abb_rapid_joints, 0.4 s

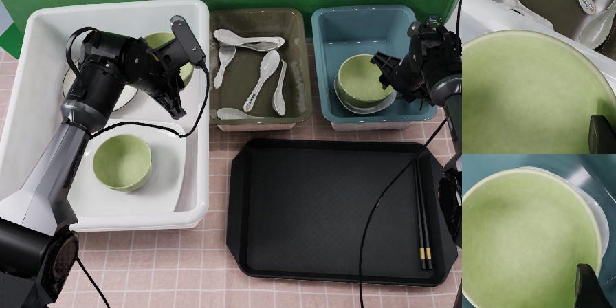R joints 2 124 -108 -1 59 42, 514 -283 105, 31 -2 -95, -60 -78 -18, 27. L joints -19 107 -106 -3 68 45, 442 141 230, 39 -18 -90, -83 -49 -26, 6. Camera -1 -1 882, 43 6 -90, 2 -100 -5
T_ROB_R: MoveAbsJ [1.6,123.8,-108.1,-1.0,59.1,41.7], vmax, fine, tool0;
T_ROB_R: g_MoveTo 27.2;
T_ROB_L: MoveAbsJ [-19.1,107.0,-106.5,-3.0,67.7,44.8], vmax, fine, tool0;
T_ROB_L: g_MoveTo 5.6;

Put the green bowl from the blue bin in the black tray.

T_ROB_R: MoveAbsJ [1.5,127.2,-109.3,-1.2,55.7,41.9], vmax, fine, tool0;
T_ROB_R: g_MoveTo 28.0;
T_ROB_L: MoveAbsJ [-27.5,104.7,-105.4,0.5,68.8,38.6], vmax, fine, tool0;
T_ROB_L: g_MoveTo 0.0;
